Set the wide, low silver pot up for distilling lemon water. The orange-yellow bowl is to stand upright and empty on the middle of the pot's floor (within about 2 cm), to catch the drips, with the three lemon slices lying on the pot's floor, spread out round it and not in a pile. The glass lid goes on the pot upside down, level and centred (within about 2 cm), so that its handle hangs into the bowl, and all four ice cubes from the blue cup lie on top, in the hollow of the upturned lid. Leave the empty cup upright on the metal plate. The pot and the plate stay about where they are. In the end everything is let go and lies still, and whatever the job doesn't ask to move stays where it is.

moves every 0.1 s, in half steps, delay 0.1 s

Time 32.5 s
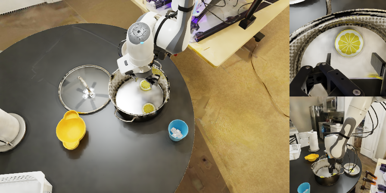C564 R501714370504600507591499459071e537562435

R488346503
R491386549497502503500
R494420588
R496456637497502503505
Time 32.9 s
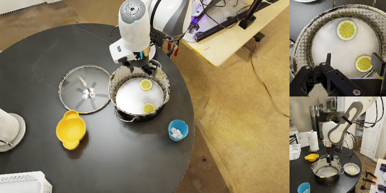C564 R498694371504600506591499458071e541554448

R497476669497500503505
R495496686495498503509
R495512686489498507505
R497550667487498507505
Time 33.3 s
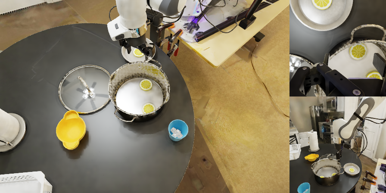C564 R495693396504600507590499456081e543549460

R501582648487496507500
R504606612489496507500
R502620584491496506500
R499614556493498506500
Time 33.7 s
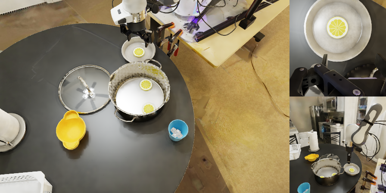C564 R496705415503600502590498457082e542549463

R491606541496498507500
R486582528498498507500
R486562520499498506500
R482536511
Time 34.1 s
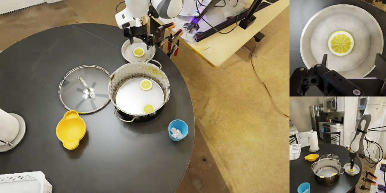C564 R497718421503600501590498457082e536553452

R482518502498500507500
R483506498498500507500
R487502499497500505500
R487500499497500505500
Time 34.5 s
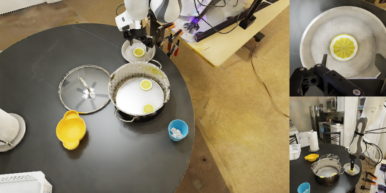C564 R496720421503600501591498458082e533555449

R488500501497500505500
R490502502
R495502503
R499502502
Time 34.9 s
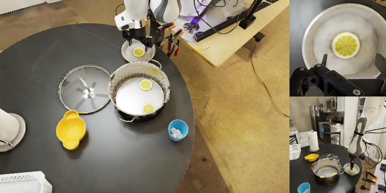C564 R495720421501600500591499457082e532555449

hold
hold
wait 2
R501512506
R500522510
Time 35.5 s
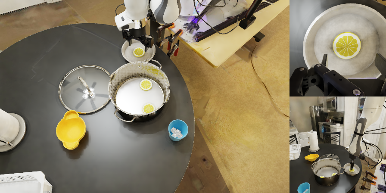C564 R495720421500600500591500457082e531556448

R501534512
R499538513
R498536507
R496532501
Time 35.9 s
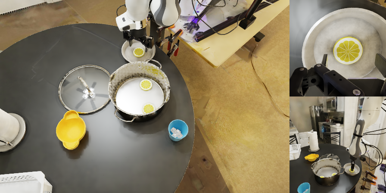C564 R495725423500600500591500458082e527558447

R495528497
R497526495
R497524495
R497522495
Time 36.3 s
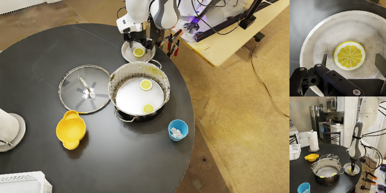C564 R495728423500600500591500458082e523561445

R494516493
R494512493
R494508493
R495504495
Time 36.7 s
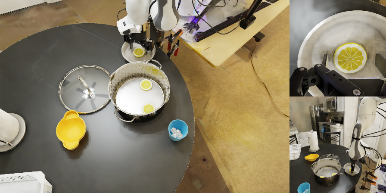C564 R495730423500600500591500457082e521563444

R495502495
R495502495
R497502497
hold
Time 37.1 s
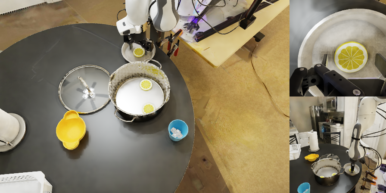C564 R495730423500600500590500457082e520563444

hold
hold
hold
hold
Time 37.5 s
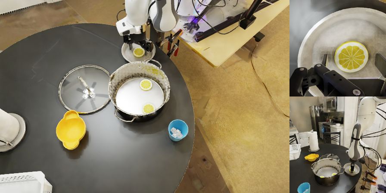C564 R495730423500600500590500457082e520563444

hold
R500498500500500500460
R500498500500500500460
R500498500500500500460
R500498500500500500460
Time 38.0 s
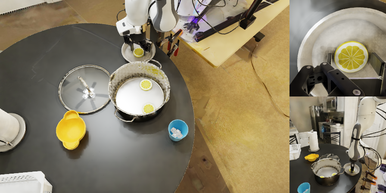C564 R495730423500600500590500457059e520563444

R500498500500500500460
R500498500500500500460
R500498500500500500460
R500498500500500500460
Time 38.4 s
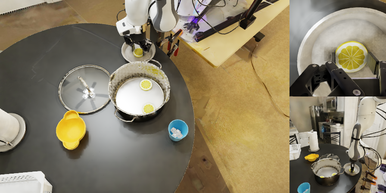C564 R495730423500600500590500457057e520563444

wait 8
R500484500
R500470500
R500430490500508500490
R504394481500518500490
R510352456499536502490
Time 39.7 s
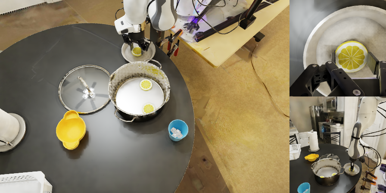C564 R491725423499600501589501455057e526559447

R520324438497552503490
R527320413496568501490e601424681
R522320396496582501490e577444665
R509348364497592503490e550468597
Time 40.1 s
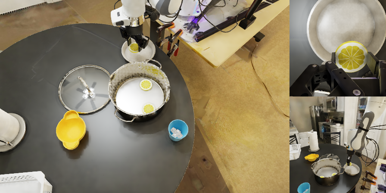C564 R492706412498600500579501438057e540550458

R493378335497596505490e526490525
R483424311499592504490
R481470303501582504490
R478516316505572503490
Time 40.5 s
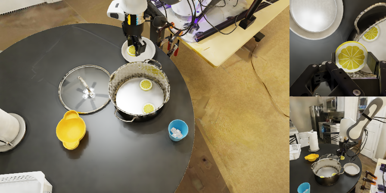C564 R491687387495600495544498410057e544548463

R477544327506566501490
R473584352506556499490
R470610374506546499490
R463646412505532497490
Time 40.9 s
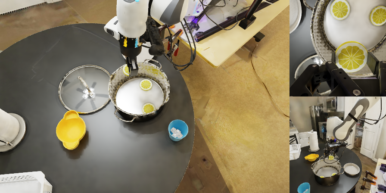C564 R487691365492600497518499402057e540555447

R457672440503522497490
R458672461502514500490e456608369
R460662472502510500490e457604389
R470634476
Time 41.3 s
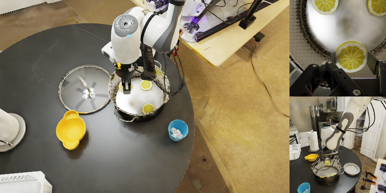C564 R482712360493600500509501400057e535566431

R474610479
R483582481
R492564483
R498544484
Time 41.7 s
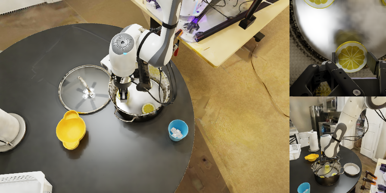C564 R478724360492600501508502400057e531575422

R503532485
R505524486
R505520488
R506520492
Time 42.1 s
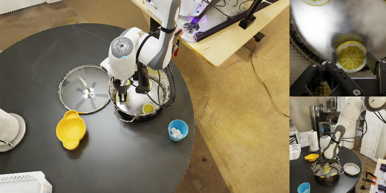C564 R478726359492600501508502400057e530577421

R506522492
R505520495
R501516496
R500508498
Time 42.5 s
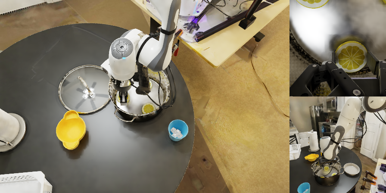C564 R478728358493600500508501400057e530578420

R500502498
hold
hold
R500498502500500500514
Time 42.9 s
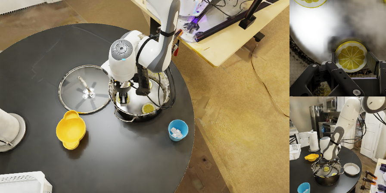C564 R478728358493600500508501400057e530578420

R500498502500500500514
R500498502500500500514
R500498502500500500508
hold
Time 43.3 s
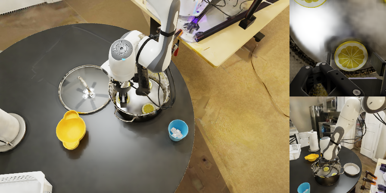C564 R478728358493600500508501400071e530578420

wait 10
R504486501
R509474502
R519440504
R530408507
R546368512
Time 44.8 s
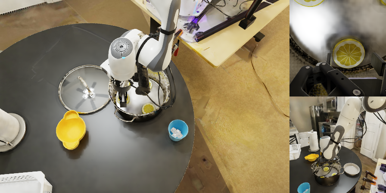C564 R479724356493600498508499400071e531575423

R556340518504498499500
R542336513506488501500
R527344508509478502500
R487384491509456504500
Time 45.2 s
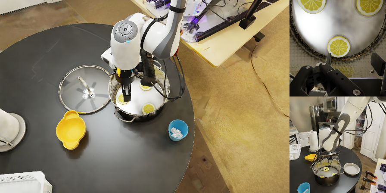C564 R484702354493600496514497401071e536565431

R454420472512438507500
R425458452514424509489
R405482437517418510489
R397500424517414510482
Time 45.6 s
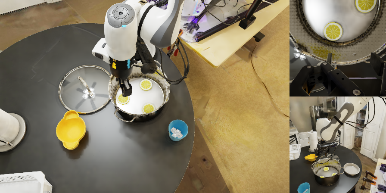C564 R478689348491600495547500412060e536562435

R394512417517412510491
R395524414519412510481
R397532414519412510489
R399546415519412510488
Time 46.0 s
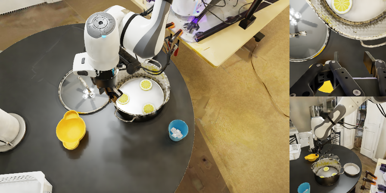C564 R464689338489599496581507442039e529569429

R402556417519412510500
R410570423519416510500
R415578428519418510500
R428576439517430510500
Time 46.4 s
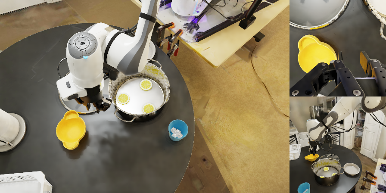C564 R453696328486599496598513482036e521581422

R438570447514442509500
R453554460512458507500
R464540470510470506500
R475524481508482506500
